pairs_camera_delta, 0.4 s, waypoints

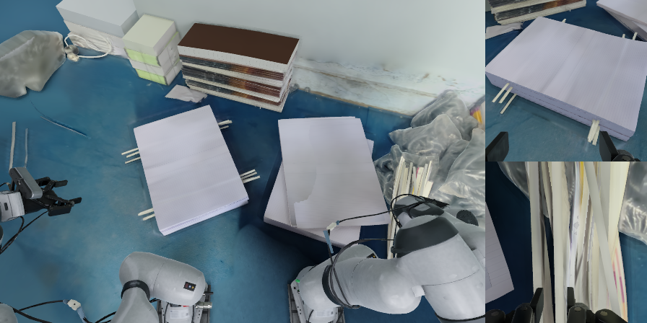R 677 268 1140, 7 26 96, 95 29 -15, 27. L -571 100 937, 50 -13 85, 72 61 -33, 89. Camera 1237, -1 -47 -88

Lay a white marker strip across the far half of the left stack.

R: position x=+9 y=+12 z=+50 rotation rx=-0.7 ry=+0.4 rz=-0.9 grip=-1 | L: position x=+0 y=+0 z=+0 rotation rx=-0.1 ry=+0.0 rz=-0.1
